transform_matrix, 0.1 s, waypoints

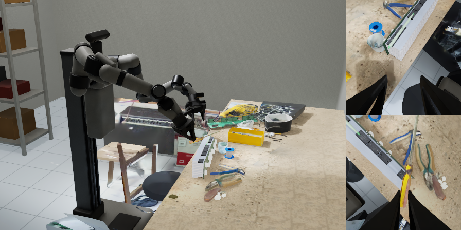R 573 -231 185, 47 28 -84, 73 -65 19, 11. L 499 118 143, 42 -61 -67, -82 -57 1, 49. Camera 1003 -1653 833, -32 88 -34, 94 34 0
right matrix: 0.493 0.734 0.467 0.573 0.706 -0.651 0.279 -0.231 0.509 0.192 -0.839 0.185; gripper: 0.011
left matrix: 0.387 -0.819 0.423 0.499 -0.543 -0.574 -0.613 0.118 0.745 0.008 -0.667 0.143; gripper: 0.049

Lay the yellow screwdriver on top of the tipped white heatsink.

right matrix: 0.302 0.838 0.455 0.585 0.833 -0.464 0.301 -0.216 0.463 0.288 -0.838 0.184; gripper: 0.000
left matrix: 0.388 -0.818 0.424 0.500 -0.543 -0.575 -0.612 0.118 0.745 0.008 -0.667 0.143
